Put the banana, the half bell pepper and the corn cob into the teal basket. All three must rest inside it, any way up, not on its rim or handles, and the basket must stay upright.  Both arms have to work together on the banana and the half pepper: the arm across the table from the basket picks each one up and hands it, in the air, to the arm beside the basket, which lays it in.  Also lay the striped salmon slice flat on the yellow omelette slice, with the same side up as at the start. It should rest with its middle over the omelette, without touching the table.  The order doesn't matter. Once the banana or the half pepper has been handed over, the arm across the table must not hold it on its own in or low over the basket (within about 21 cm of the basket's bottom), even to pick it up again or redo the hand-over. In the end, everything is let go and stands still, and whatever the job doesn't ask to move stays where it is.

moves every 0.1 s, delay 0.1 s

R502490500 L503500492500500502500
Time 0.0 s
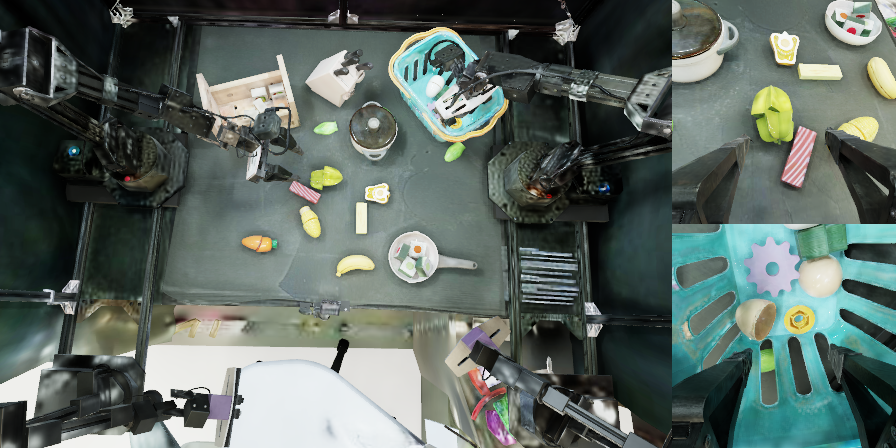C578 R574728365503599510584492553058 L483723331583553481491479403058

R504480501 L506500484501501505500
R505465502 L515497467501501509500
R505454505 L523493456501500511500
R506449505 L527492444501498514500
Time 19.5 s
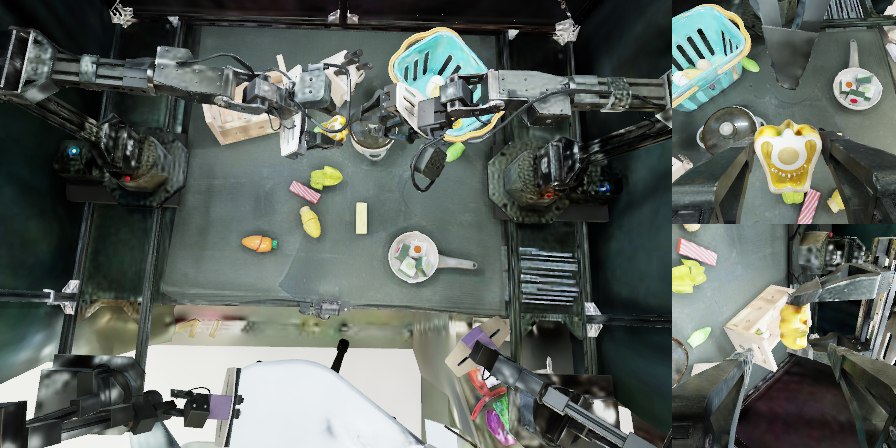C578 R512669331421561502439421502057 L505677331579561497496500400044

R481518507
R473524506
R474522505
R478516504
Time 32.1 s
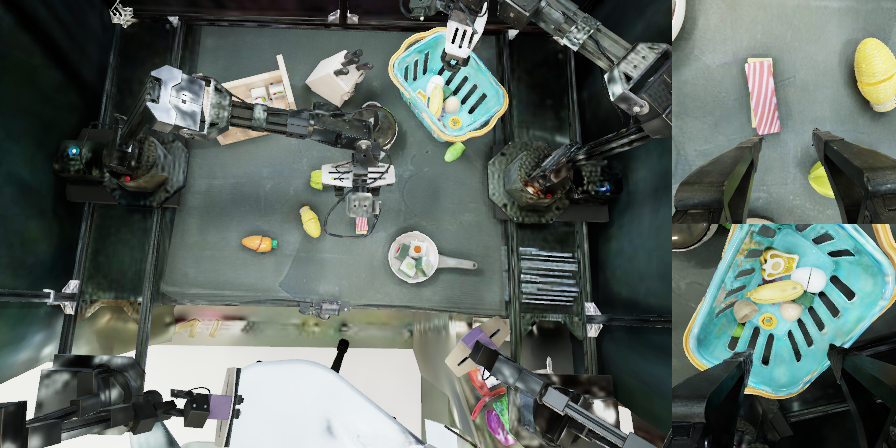C578 R564695382500600500533500594057 L510728315496596471400495497037

L452453559510484502500
L451455557510485502520
L450457555510485502520
R495502493500502500500 L449457556511484501512
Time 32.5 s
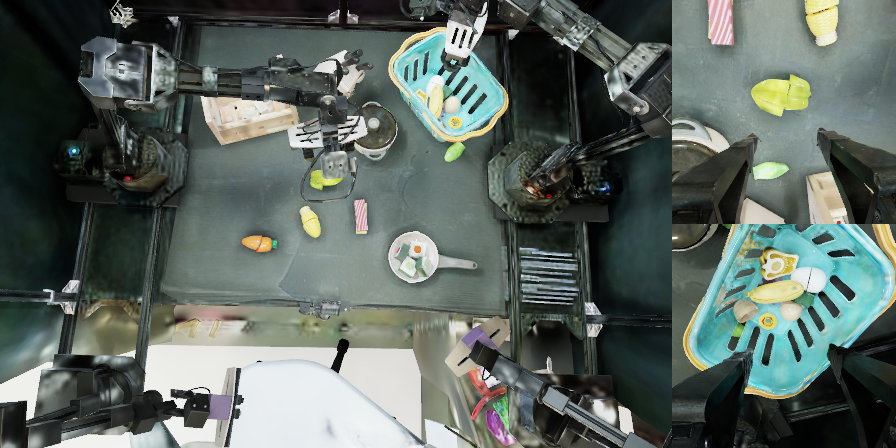C578 R564695382500600500533500594057 L495713334498598482402494479050

R488504486501504500500 L449458556511484501500
R476509472501507501500 L451461554510485501500
R468514460501509501500 L453464551509486501500
R461517450502511501500 L463472540507488501500
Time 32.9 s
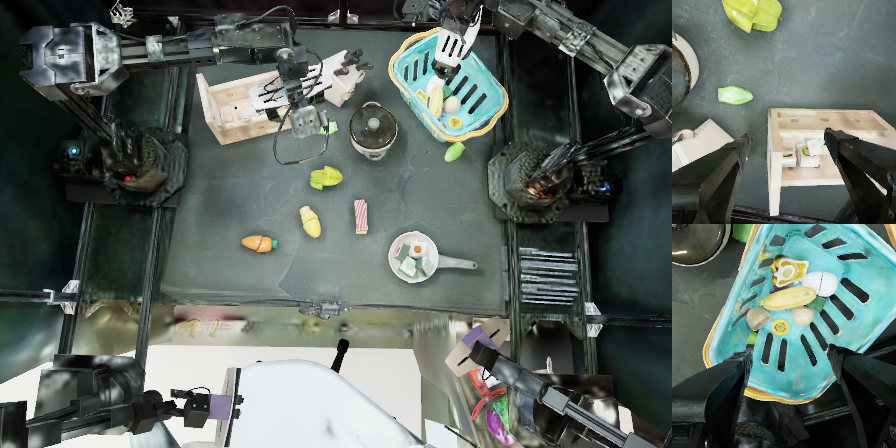C578 R557697374499600501543499590057 L477697355499600496408498461056

R457519446503512501500 L472480530506491501500
R455521444502512501500 L484490517504495501500
R455523444502512500500 L492497509502497501500
R455522444502513501500 L496500505
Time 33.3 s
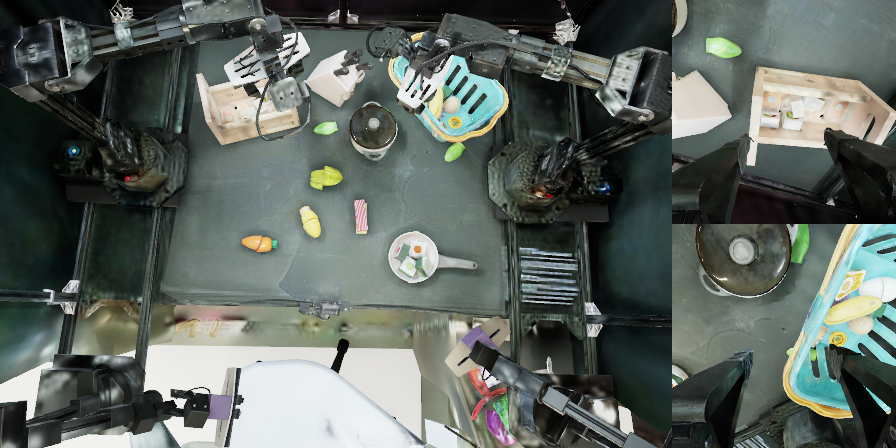C578 R543702357497600504557498582057 L470691361499600500411499455056

R453520445503513502500 L498501504
R452519446503513502500 L498501504
R451518446503513502500 L498501504
R451518445503513503500 L498501504
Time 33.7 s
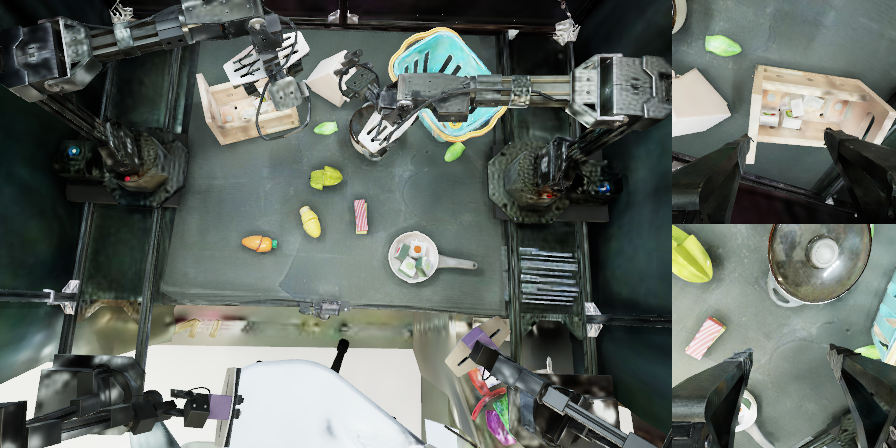C578 R525709335497600508573497568057 L470691362499600501411499454056

R452518446503513503500 L499500503
R451518445503513503500
R452518445503513503500
R453518445503513503500
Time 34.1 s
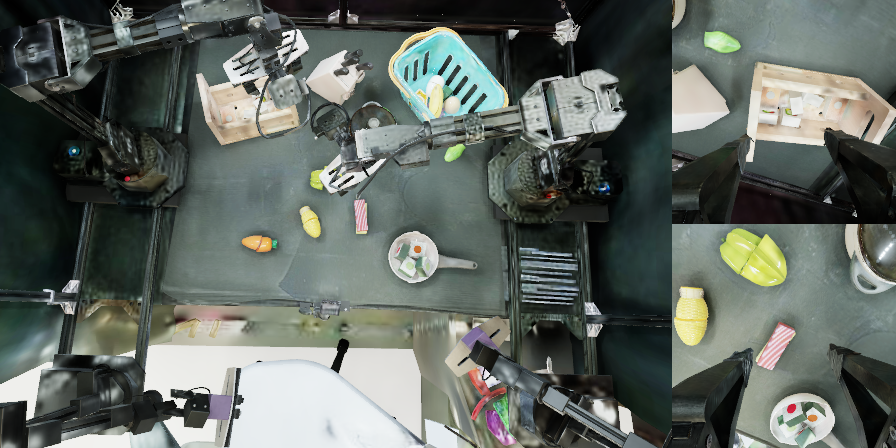C578 R508716316496599511584497553057 L470691362499600501412499453056

R453517445503513504500
R458522454503511503500
R463527462503510503500
R476528481502506502500
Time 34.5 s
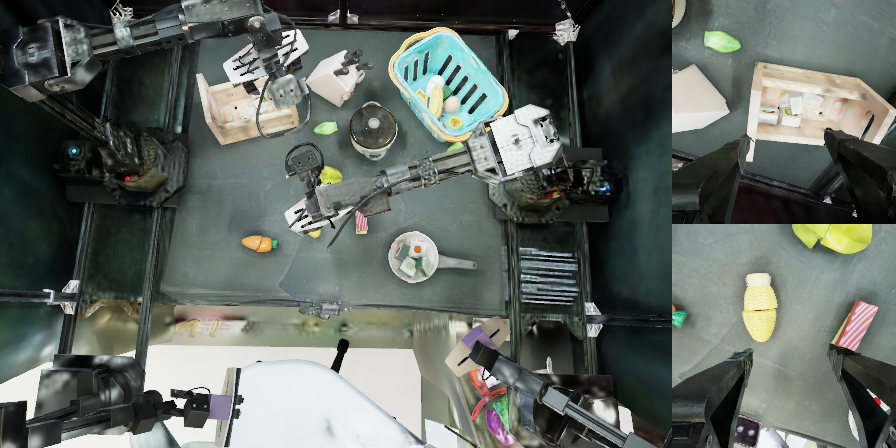C578 R494723301495599515591498541057 L470691362499600501412499453056

R488525495
R494514503
R497506503
R499503504
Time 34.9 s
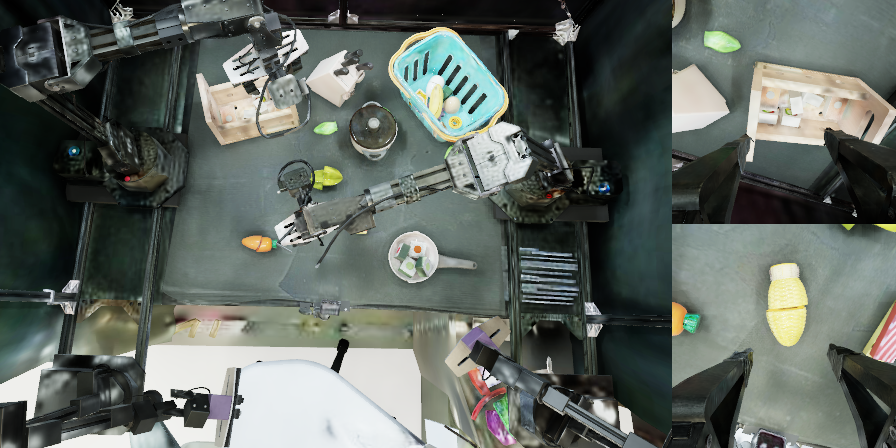C578 R490730297494599515592499538057 L470691362499600501412499453056

R500502504
R500501504
R500500504
R500500504
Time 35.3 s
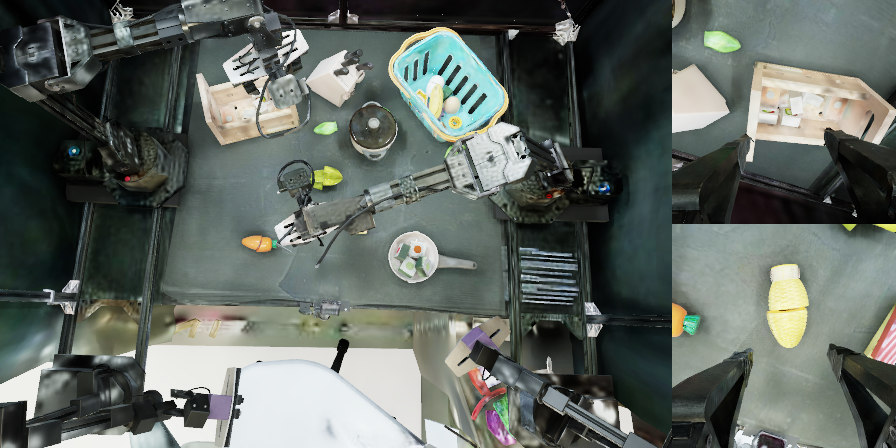C578 R490731297494599516592499538057 L470691362499600501412499453056

R500500503
R500500502
R500500502
R500500502
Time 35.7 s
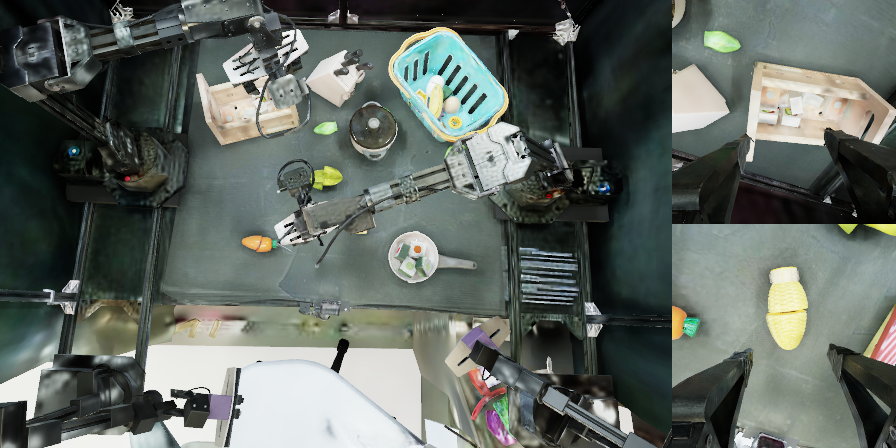C578 R490731297494599516592499538057 L470691362499600501412499453056

hold
hold
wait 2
R498507501500499501500
R496514502
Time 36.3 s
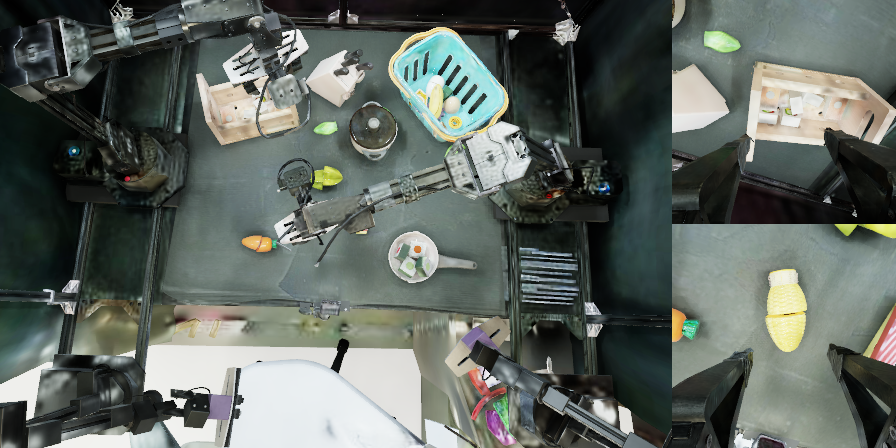C578 R490731298494599516593499538057 L470691362499600501412499453056

R496527504
R497537507
R497535506
R498529504
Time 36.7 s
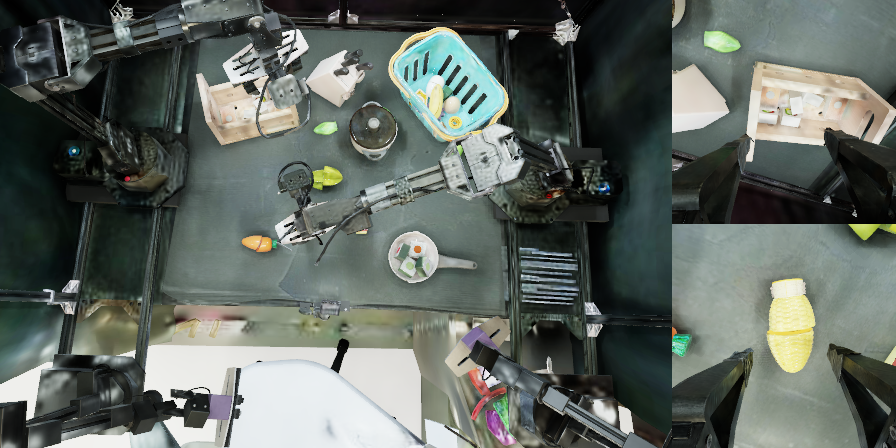C578 R488741300493598516592500538057 L470691362499600501412499453056

R499517502
R499508501
R500503500
R500502500
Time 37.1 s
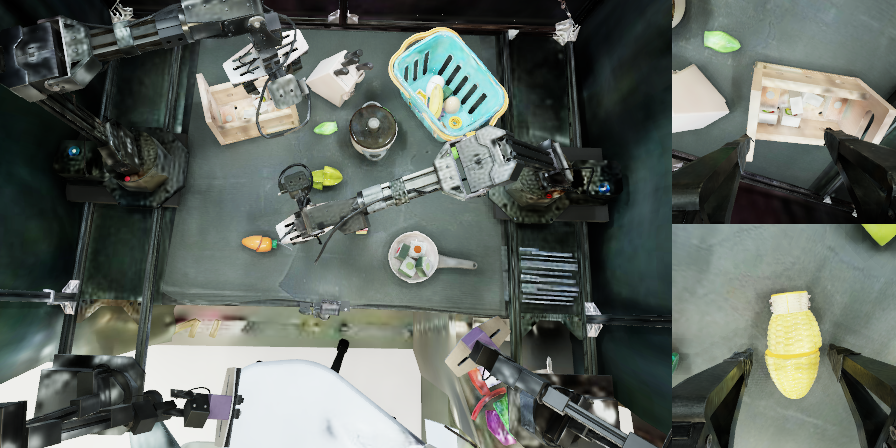C578 R488745300493598516592500539057 L470691362499600501412499453056

R500502500
R500502501
R501501500500499499467
R500497500500499500467
R500497499500500500479
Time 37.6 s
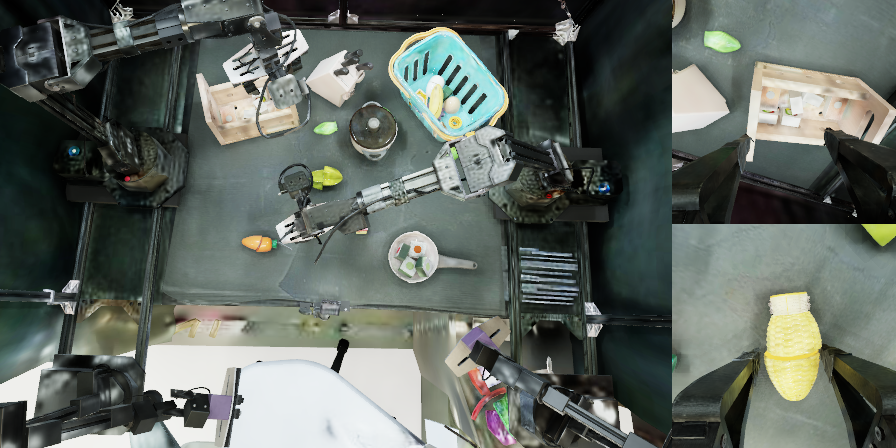C578 R488745300494598516592500538040 L470691362499600501412499453056

R500497499500500500490
R500497499500499500491
R499497499500499500491
R499487499
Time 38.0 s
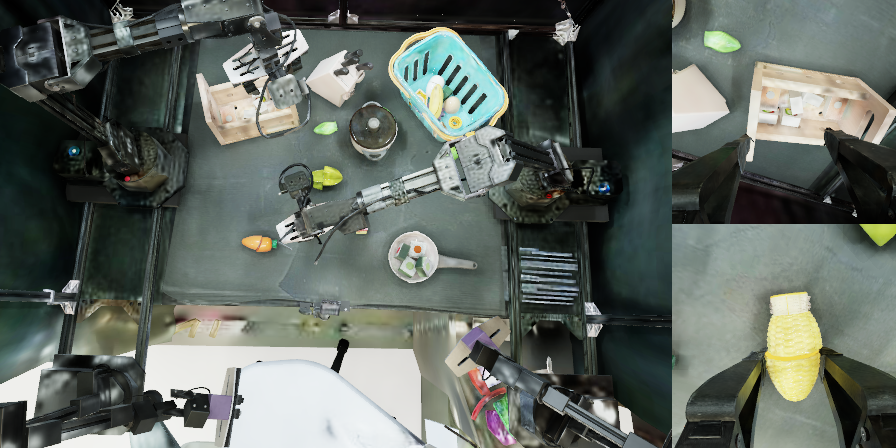C578 R488745300494598516592499538033 L470691362499600501412499453056

R499477499
R500455503
R502435506498499502490
R516432524497498503490
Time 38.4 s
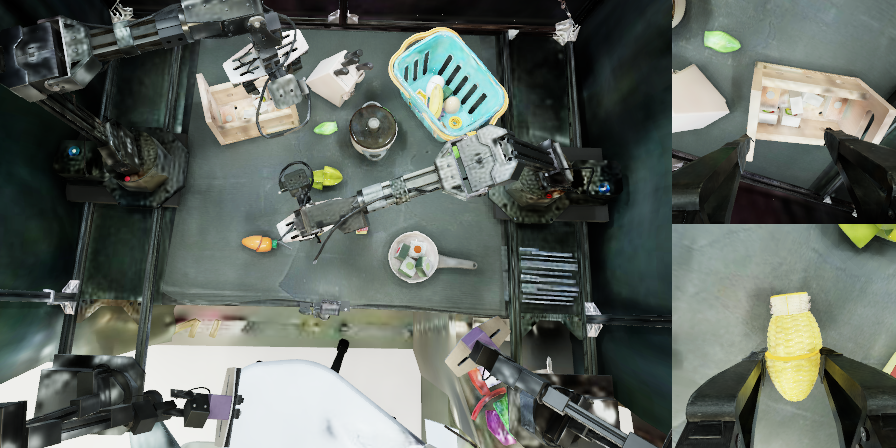C578 R491737301498598517592495539033 L470691362499600501412499453056

R528439541496497503490
R540456556496497501490
R545469562496497500490
R548475561496496500490
